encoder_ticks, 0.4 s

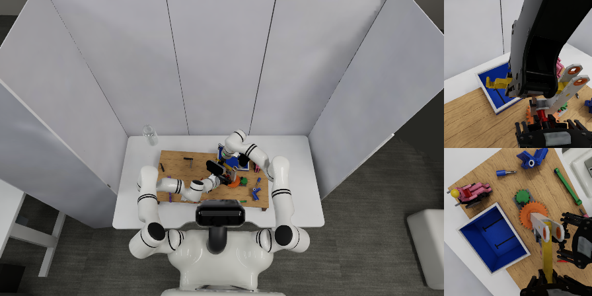R joints 86 96 -129 -43 -98 -77 349, 447 -13 257, 14 18 -97, -83 56 -2, 13. L joints -67 -93 160 96 157 47 -259, 388 -36 190, 49 -43 -76, -59 -81 7, 20. Camera -162 13 1510, 48 -2 -87, -1 -100 2
3024,3138,583,1557,931,1171,6024,13,1282,989,3870,3138,3832,2584,-902,20

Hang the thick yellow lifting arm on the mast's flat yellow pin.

3024,3138,583,1557,932,1171,6024,0,1299,982,3848,3145,3829,2603,-880,20
